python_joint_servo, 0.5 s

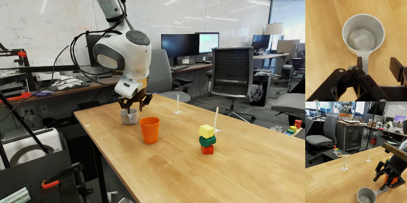R joints 14 20 14 -133 80 160 56, 488 286 89, 16 54 -82, 96 -26 1, 50. Camera 198 -342 337, 50 81 -30, 84 -54 -5
arm.servo_j([0.246, 0.343, 0.239, -2.324, 1.398, 2.790, 0.973])
arm.gripper.move(0.050)

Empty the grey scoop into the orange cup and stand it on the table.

arm.servo_j([0.189, 0.089, 0.130, -2.530, 1.113, 2.666, 1.161])
